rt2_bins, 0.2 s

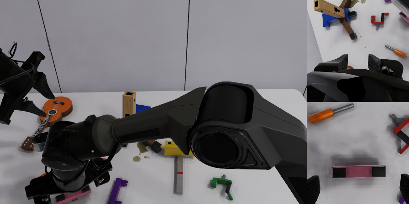R 248 133 50, 34 12 -93, 34 -94 1, 95. L 385 191 174, 26 -40 -88, -84 35 -41, 37. Camera -181 -3 618, 78 -6 -62, -8 -100 0

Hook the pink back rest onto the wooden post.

0 129 129 124 128 128 128 11 128 128 128 128 128 128 159
